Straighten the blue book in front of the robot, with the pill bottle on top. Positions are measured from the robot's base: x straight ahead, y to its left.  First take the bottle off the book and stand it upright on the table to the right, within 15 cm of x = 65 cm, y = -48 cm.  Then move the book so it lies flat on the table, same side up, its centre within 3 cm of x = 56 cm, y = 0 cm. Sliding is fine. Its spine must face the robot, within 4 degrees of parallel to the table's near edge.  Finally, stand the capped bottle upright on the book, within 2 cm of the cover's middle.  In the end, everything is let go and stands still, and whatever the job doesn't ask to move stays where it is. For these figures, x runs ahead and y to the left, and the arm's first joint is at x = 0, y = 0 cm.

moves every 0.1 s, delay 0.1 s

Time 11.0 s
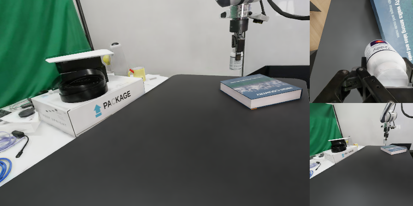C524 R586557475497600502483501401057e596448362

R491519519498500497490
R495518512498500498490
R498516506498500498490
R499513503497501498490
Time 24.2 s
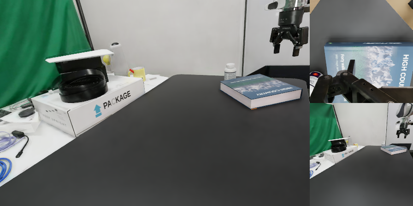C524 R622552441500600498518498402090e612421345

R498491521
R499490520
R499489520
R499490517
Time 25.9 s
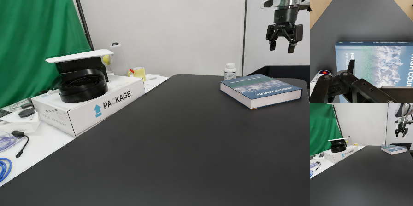C524 R622550446500600500519500402090e611422346

R506516489495502501500e481511507
R509520487494502501500e467516508
R509518490496501500500e455521507
R507509498e446524504
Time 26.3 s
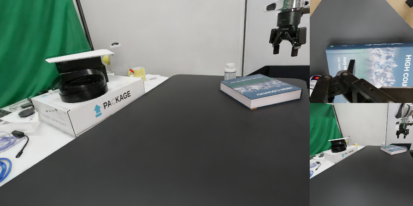C524 R625555441498600493515494401090e605425348

R503496508502498499500e442524499
R499484516506496498500e443522493
R496477521508495498500e450519490
R495478519508495498500e462514490
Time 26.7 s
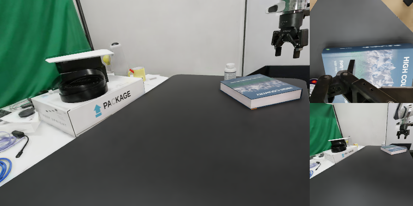C524 R625554443499600495515495401090e593430348

R497484514506496499500e476509493
R500490509504497500500
R503493506503498500500
R503493505502498501500
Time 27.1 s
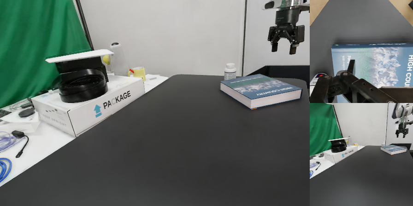C524 R624551445501600498517497401090e586433346

R501492505503498501500
R500492505503498501500
R499492505503498501500
R499492505503498501500
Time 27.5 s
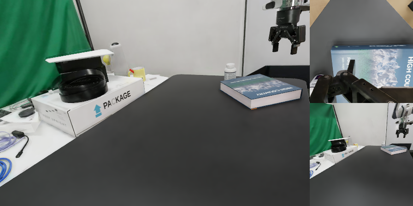C524 R624551445501600497517497402090e586433346

R499492505503498501500
R499493505503499501500
R499493505503499501500
R499494504
R499495503
R499495502
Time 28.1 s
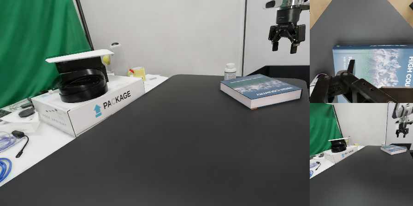C524 R624551446501600499517499402090e586433346

R500496502
R500498500
hold
hold
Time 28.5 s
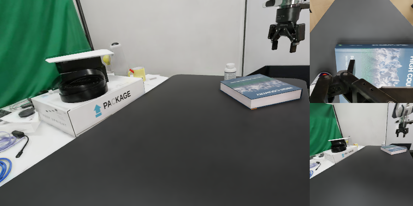C524 R624550446500600500518500402090e585433346

hold
R504514497
R508528495
R510534494
R513543494
R514547495
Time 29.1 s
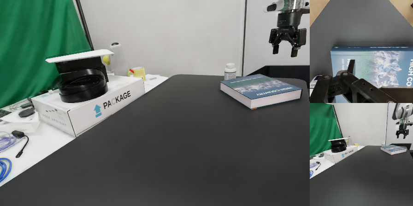C524 R625557444500600499518499402090e584437348

R513543496
R512544497
R510545498
R506533500
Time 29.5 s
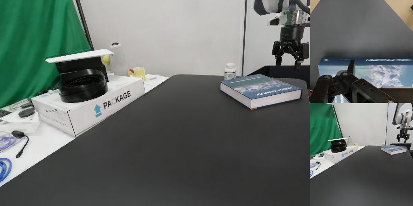C524 R629570442500600498518498402090e584442352

R504532502
R502532505
R498531507
R497530507
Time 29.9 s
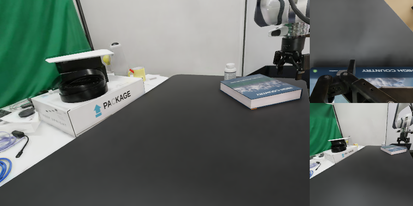C524 R629579441501600498518498402090e584447355

R492523506
R488516505
R481509504
R477504503
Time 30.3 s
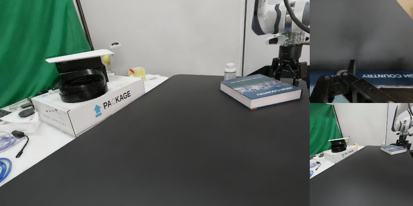C524 R627585441500600498519498402090e583450357

R471501500
R466500498
R459500494
R451501491
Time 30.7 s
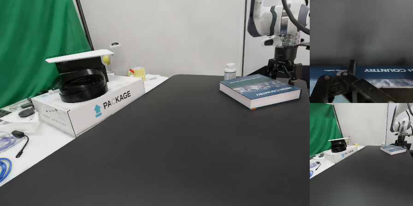C524 R623585441502600500519499402090e580451355

R445501488
R442501486500502503500
R442500484500503503500
R443500483500504503500
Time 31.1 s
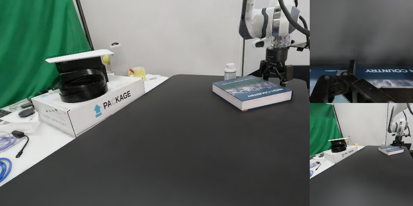C524 R612585440503600500519499402090e576451352

R443499483500504503500
R444498483500504504500
R444498483500504504500
R444497483499505504500
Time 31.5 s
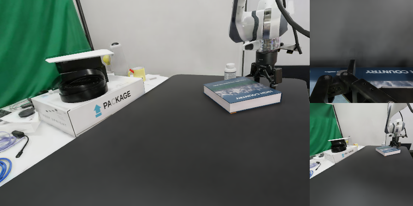C524 R602586438504600500518500402090e571451348

R443497482499505504500
R442497482499505504500
R442496481499506504500
R442496481499506504500
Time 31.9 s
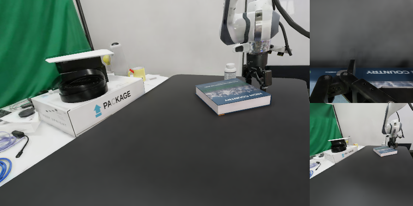C524 R592586436504600500515500401090e568451344

R442496482499506504500
R443496482499506504500
R443496483499507504500
R443496484499507504500
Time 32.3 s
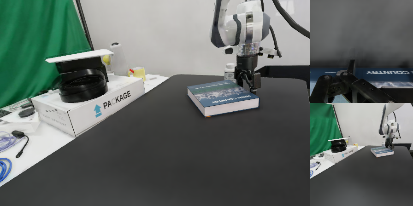C524 R581586434504600500510500401090e564451340

R442496485499507504500
R442495487499506504500
R442495488499506504500
R442496489499506504500
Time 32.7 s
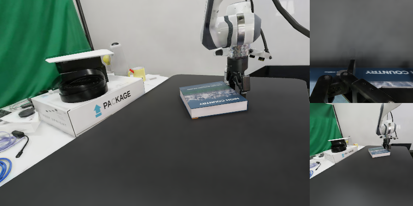C524 R570586431503600501505500400090e561451336

R443497490499506504500
R444497491499506503500
R450498493499505503500
R455498495499504503500
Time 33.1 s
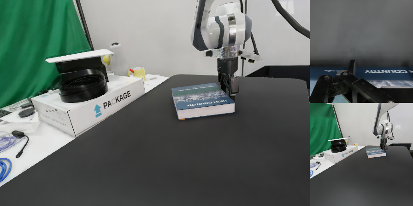C524 R560586429502600501500501400090e559451333

R463499497499504502500
R469499497499503502500
R488499498499502502500
R504499499
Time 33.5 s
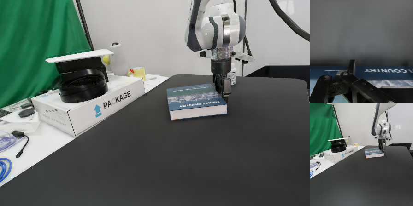C524 R555585428502600500499500400090e558452332

R515489498
R525479498
R520457501499502502500
R509438502499502503500
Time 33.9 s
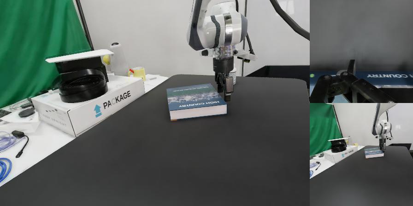C524 R560583430503600501498501400090e559449332

R497442502498510503500
R490453500498518503500
R488471501498524502500
R488483505498527500500
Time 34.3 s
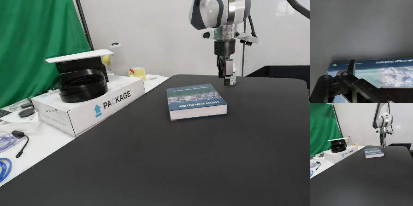C524 R559567434499600501485501401090e561444330

R487490512498528499500
R487491518499528498500
R487493523499528497500
R487495525499529497500
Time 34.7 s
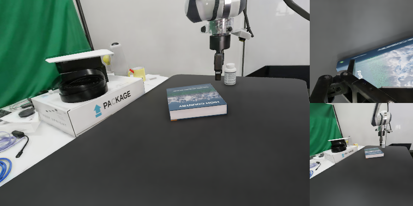C524 R554564437497600500459499409090e561444330

R487496526499529497500
R488497528499529497500
R488497529499529497500
R488497529499529498500
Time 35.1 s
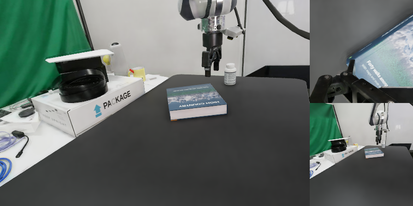C524 R549561443498600500436499423090e560449333

R487497529499529498500
R487497529499530498500
R486497529500530499500
R485497530500530499500
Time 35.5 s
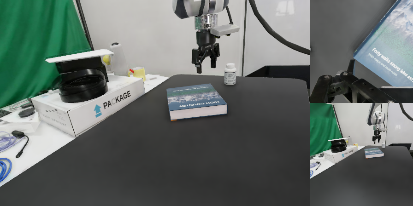C524 R544559450499600500417499444090e560454337

R485497529500530499500
R485497529499529499500
R490499523499521499500
R492500522499520499500
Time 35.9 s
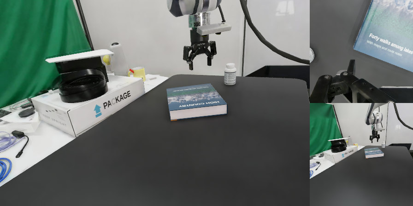C524 R539557456499600500405499467090e561459341

R493500521499519499500
R492500520499519499500
R494500516500515499500
R496501514500513499500
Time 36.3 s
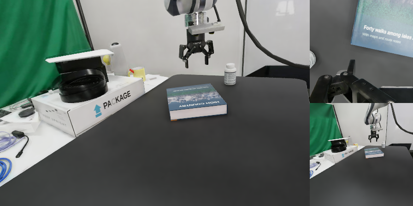C524 R537557460499600500402499482090e563463345

R497501513500512499500
R496500513499512499500
R496500513499512499500
R497499514499512499500
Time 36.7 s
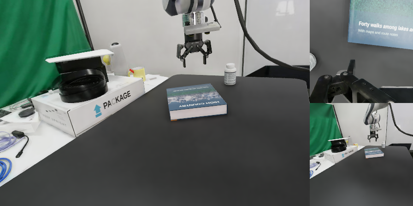C524 R535556463499600500400499492090e564466347

R498500513500511499500
R500501510500508499500
R501502507500506499500
R502502505499505499500
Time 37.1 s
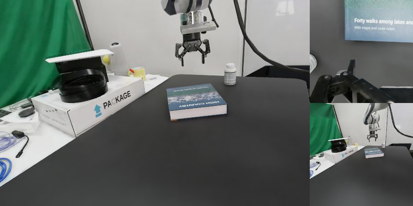C524 R534556465499600501400499498090e565468350

R503501505499504499500
R503501505499504499500
R504501505500503500500
R504501505500503500500
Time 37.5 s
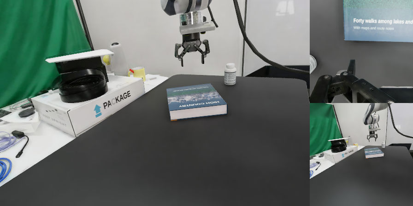C524 R534556465500600500400500499090e566469350

R503501504500503500500
R504501504500503499500
R504501505500503499500
R504501504500503499500
R504501504500503499500
R504501504500503499500
R502516507
R501531509
R500534509
R498543510
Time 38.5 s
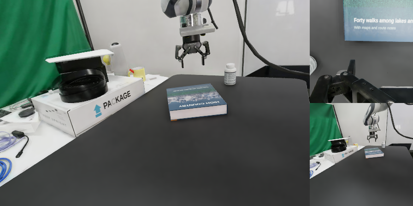C524 R534561465501600499400501499090e567472351

R495546512
R494536512
R495536512
R495536511502501502500
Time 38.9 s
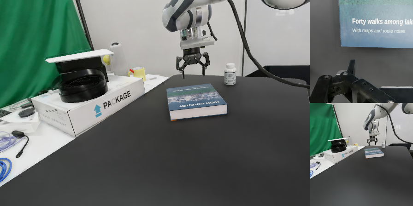C524 R534573466502600498400502499090e569480354

R495535509502501503500
R495534508502502503500
R496527503502502502500
R496520498501502502500
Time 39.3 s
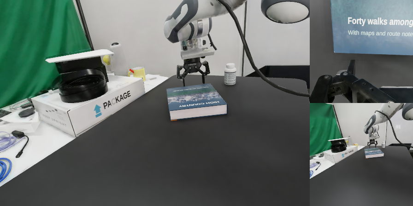C524 R534583466502600499400502499090e570485356

R496511493501502502500
R496504488502503502500
R499501480502504502500
R502499472501505501500e472464472
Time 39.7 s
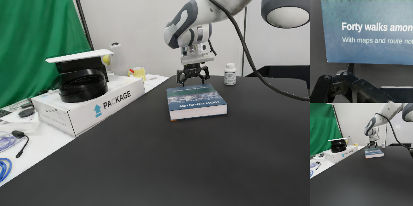C524 R533586464501600500400501500090e568486354

R505496465500505501500e471459468
R505497455497505502500
R506498447496505501500
R504499442495506502500
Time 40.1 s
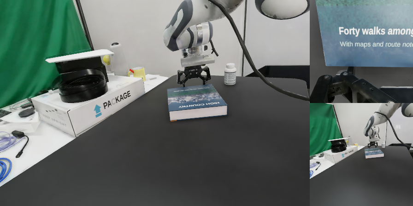C524 R534585461502600505400502505090e562481348

R503500439495506502500
R503501438494507503500
R503501437494508503500
R502501437495508503500
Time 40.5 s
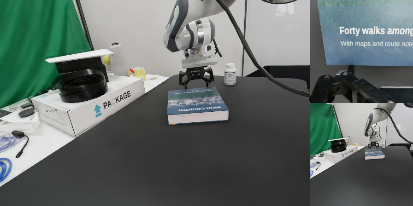C524 R535585452502600504401502510090e556474340

R502501437495509503500
R501502437495509503500
R500501437495510503500
R500501437495510502500
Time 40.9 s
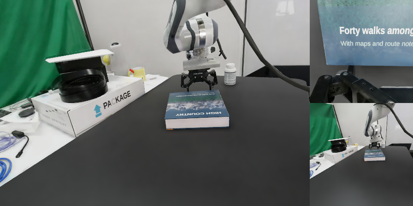C524 R536585442502600504401501517090e552469332

R499500438496510502500
R498500438496511503500
R497500438496511503500
R497499438496511503500
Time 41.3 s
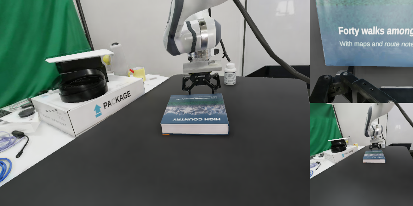C524 R536585432502600504403501525090e549465325

R496499438495511503500
R496499438495511503500
R495499438496511502500
R494498439496511502500
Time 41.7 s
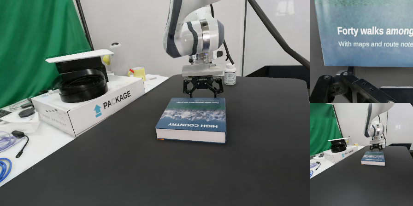C524 R536586422502600503406501533090e548461318

R493497440496511502500
R492497440496511503500
R491497440496511503500
R491497441496510503500
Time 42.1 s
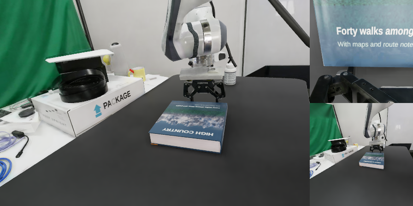C524 R534586413503600503409501541090e546458310

R490497441496510503500
R489497441497510503500
R488497442497510503500
R487496443497510503500
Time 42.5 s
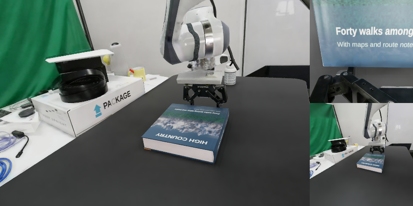C524 R533586403503600503412501548090e546456304

R487496447496508503500
R488495452496507503500
R490495459496506504500
R491496464496505504500
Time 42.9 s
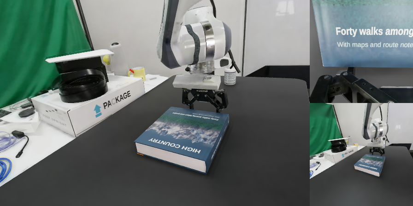C524 R530586396503600504415501553090e546454298

R500496480496504504500
R508496495496503503500
R513486505496503503500
R519476513496502503500
